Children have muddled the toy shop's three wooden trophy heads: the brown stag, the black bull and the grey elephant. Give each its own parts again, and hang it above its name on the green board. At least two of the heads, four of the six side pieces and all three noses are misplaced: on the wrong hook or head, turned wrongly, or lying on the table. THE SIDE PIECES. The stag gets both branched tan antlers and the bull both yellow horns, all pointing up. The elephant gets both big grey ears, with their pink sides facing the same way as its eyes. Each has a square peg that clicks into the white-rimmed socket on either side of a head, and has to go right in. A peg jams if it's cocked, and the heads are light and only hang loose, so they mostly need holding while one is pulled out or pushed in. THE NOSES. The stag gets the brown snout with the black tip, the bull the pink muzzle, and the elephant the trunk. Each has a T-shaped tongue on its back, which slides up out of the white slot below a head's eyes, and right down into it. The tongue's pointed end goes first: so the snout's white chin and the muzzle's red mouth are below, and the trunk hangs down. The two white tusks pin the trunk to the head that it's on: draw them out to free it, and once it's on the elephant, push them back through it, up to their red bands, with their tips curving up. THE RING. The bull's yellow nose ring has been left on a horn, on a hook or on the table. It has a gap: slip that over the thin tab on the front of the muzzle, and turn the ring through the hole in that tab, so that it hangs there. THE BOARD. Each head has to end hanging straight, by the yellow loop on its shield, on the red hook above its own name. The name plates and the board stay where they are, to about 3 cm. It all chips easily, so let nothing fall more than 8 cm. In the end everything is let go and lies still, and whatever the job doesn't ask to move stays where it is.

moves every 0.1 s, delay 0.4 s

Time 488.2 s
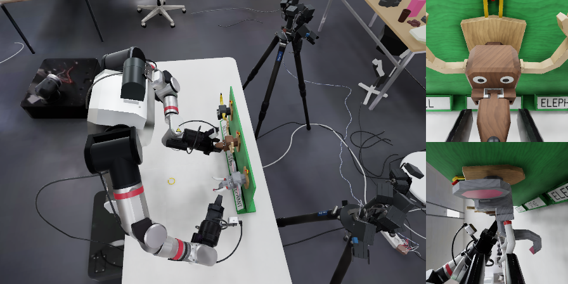C555 R503776366529503596497600498022e442727315 L503778435586551509512498401049e438737492

Le495502500
hold
hold
R502500499e501499500
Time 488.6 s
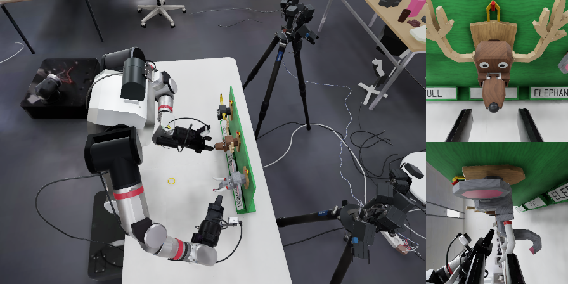C555 R503776366529503596497600498022e442727315 L495773434585551509512498401049e435738492

R505500497500502503500e500497497
R509500494500506507500e498494493
R512501492500508511500e497491490
R513504489500510515500e498489489
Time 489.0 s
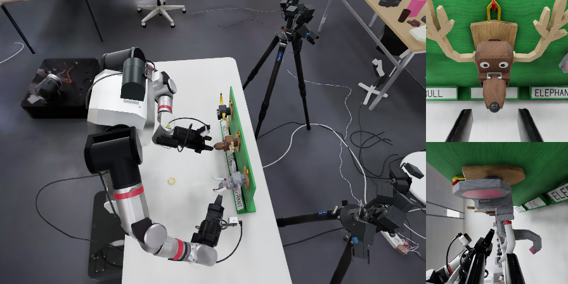C555 R503776366529503596497600498022e442727315 L495774434585551509512498401049e434738492

R515506486501512518500e497487487
R513510482501514521500e497485486
R510514479501517525500e496482484
R505520475502519529500e496480483
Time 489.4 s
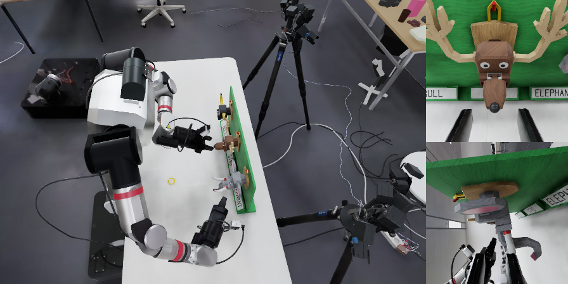C555 R508776363538507592484599499022e442724312 L495773434585551509512498401049e434738492

R498526471502520531500e497479485
R490532467502522533500e497478485
R480536463501523535500e497477486
R470538460500524536500e497476487
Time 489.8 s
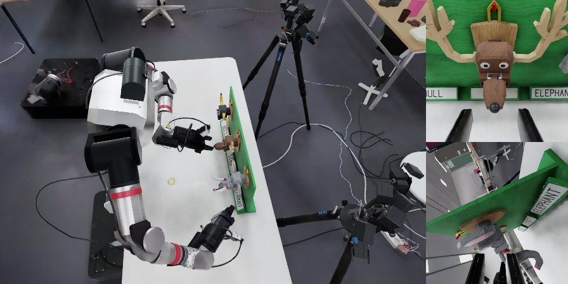C555 R514780355555520581453588510022e441717306 L495773434585551509512498401049e434738492

R461537458499525535500e497476488
R452534458499525534500e497477490
R447530460498524532500e497478492
R445524463497522529500e498480493
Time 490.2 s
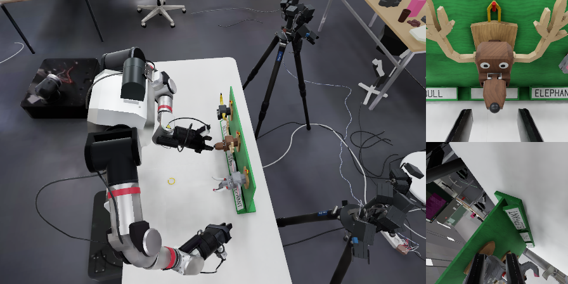C555 R510794339562549561424555534022e440707300 L495773434585551509512498401049e434738492

R447517468497520526500e498483494
R454512474497516521500e498486496
R464507482497511515500e499490497
R478504490498507509500e499494498
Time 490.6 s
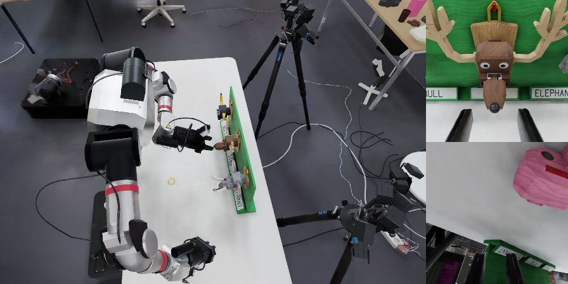C555 R490808322550578538424517563022e439698296 L495773434585551509512498401049e434738492

R491501497500503503500e500498499
R497500499
hold
hold
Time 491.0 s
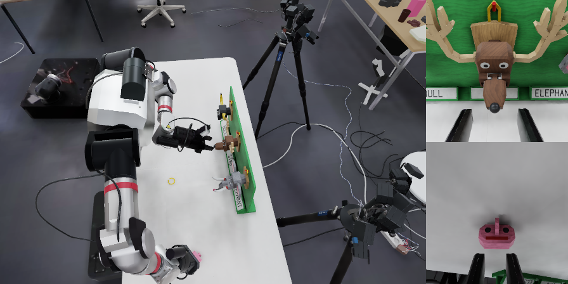C555 R473812312533591526437501578022e438693294 L495773434585551509512498401049e434738492

hold
hold
R501503500499500500540
R502505500499500500540
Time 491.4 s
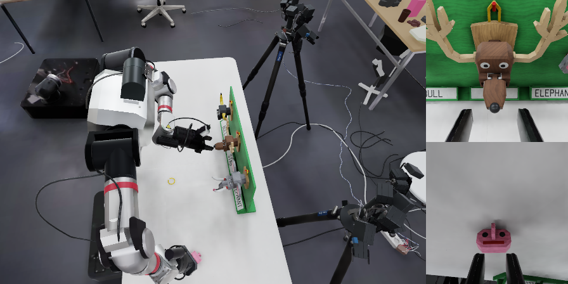C555 R472813312532591526439499579022e438692294 L495773434585551509512498401049e434738492

R501506501500500501532
R502506501500500501513
R502506502
R501506502
R502508503
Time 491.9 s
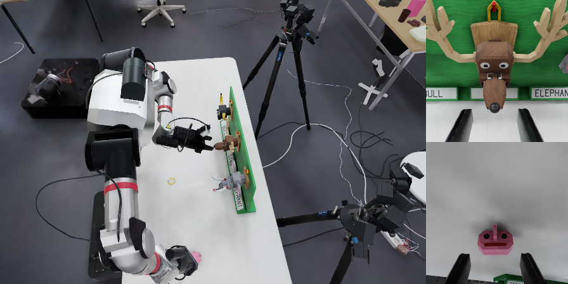C555 R472814311532591525438500579059e438693294 L495773434585551509512498401049e434738492

R503509504
R503511504
R503512503
R504511504
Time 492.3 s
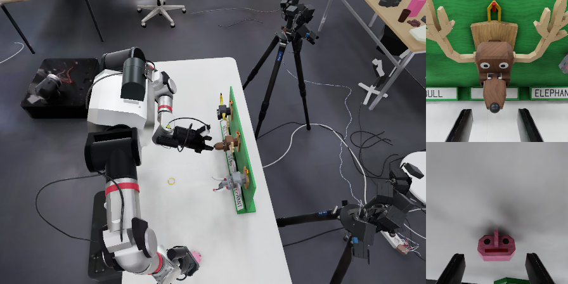C555 R473816312531592525438500579067e439695295 L495773434585551509512498401049e434738492

R504511504
R503508504
R501505503
R500503502500500500460
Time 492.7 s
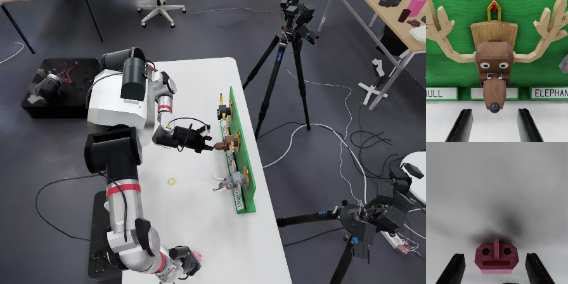C555 R474821313531592525439500579067e441700297 L495773434585551509512498401049e434738492

R499501501500500500460
R500501501500500500460
R499501501500500500460
R499501501500500500460
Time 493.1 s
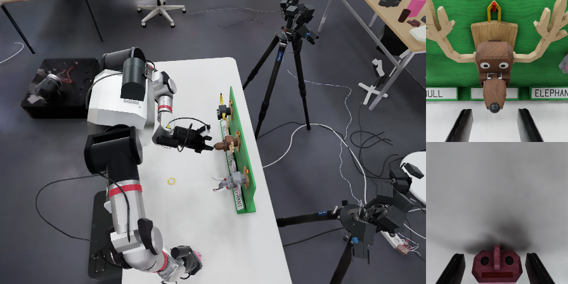C555 R476823314532592525438500579060e442702298 L495773434585551509512498401049e434738492

R499500501500500500460
R499494501
R500489501
R501473499
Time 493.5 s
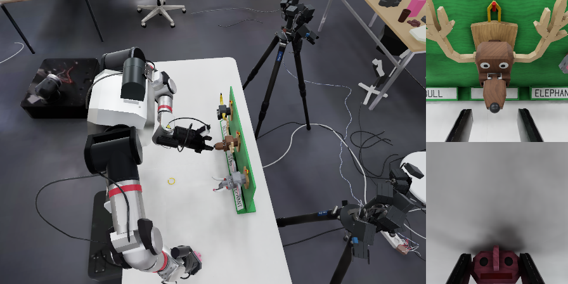C555 R476823314532591525438500579051e441702298 L495773434585551509512498401049e434738492

R500459500
R500473499
R499493501
hold
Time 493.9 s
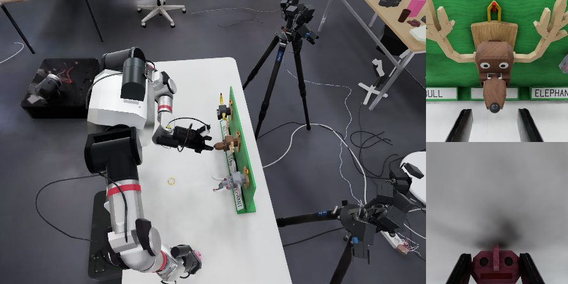C555 R475819314532592525438500579051e440699297 L495773434585551509512498401049e434738492

hold
hold
hold
hold
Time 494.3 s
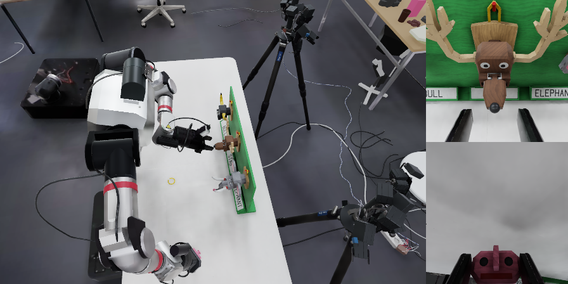C555 R475811314532592525438500579051e438691294 L495773434585551509512498401049e434738492

hold
R499500501501502501490e500500500
R497501505503509504490e497501500
R493502510505517508490e493503499
R488502517509525512490e490504499
R484500523512530515490e488504499
R481497529514532518490e482505498
R478492536517534521490e481504498
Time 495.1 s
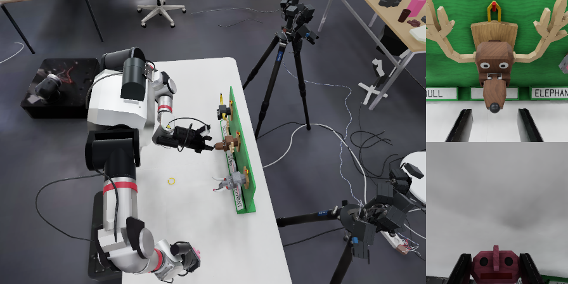C555 R474811315530592524446495584051e437691294 L495773434585551509512498401049e434738492

R480485538517531521490e482501498
R482480538517528520490e482500498
R485477536517525519490e483499499
R489477531515520516490e486498499
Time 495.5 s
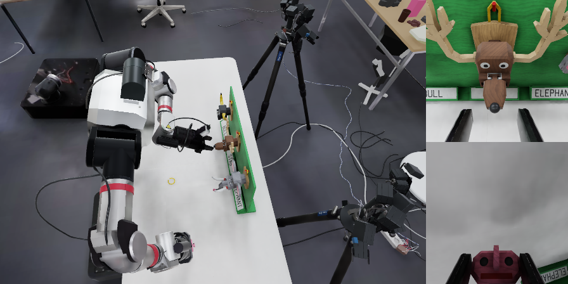C555 R467811326519593531491470595052e432693293 L495773434585551509512498401049e434738492

R494480523512514512490e490498499
R496487513507508507490e493499500
R499495504502503502490e497499500
hold
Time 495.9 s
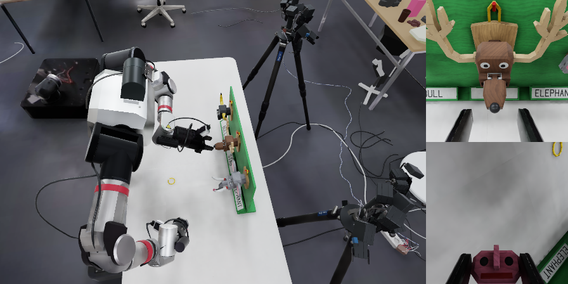C555 R460802342508587549538452579052e425693293 L495773434585551509512498401049e434738492

hold
hold
hold
R501503502501503502490e499504501
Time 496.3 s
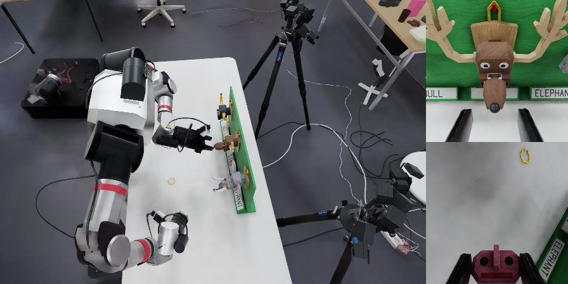C555 R458797347506583556549449570052e422692293 L495773434585551509512498401049e434738492

R503509507504510505490e496514504
R506516515508518508490e492527508
R508522525512524512490e491538513
R509526537517528516490e493547520
R510527550520529519490e496553528
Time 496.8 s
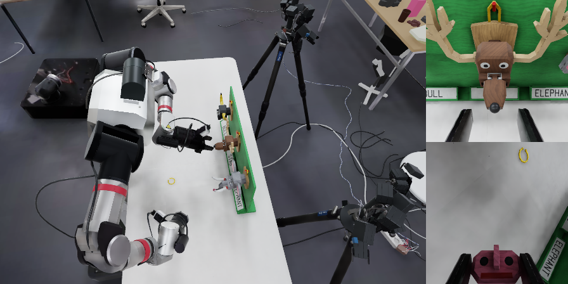C555 R459798348507582557554449567052e422695294 L495773434585551509512498401049e434738492

R511526562522527521490e499554535
R511521571524524522490e504552541
R509514575524521522490e508546544
R508508573522517521490e509538543
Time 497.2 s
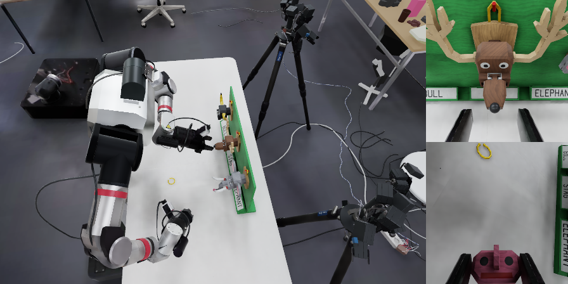C555 R462808361515571569583453530052e419711300 L495773434585551509512498401049e434738492

R506503566518512518490e510529540
R504500551514508513490e508520531
R501499531508504508490e505511519
R500500511503501503490e503504507
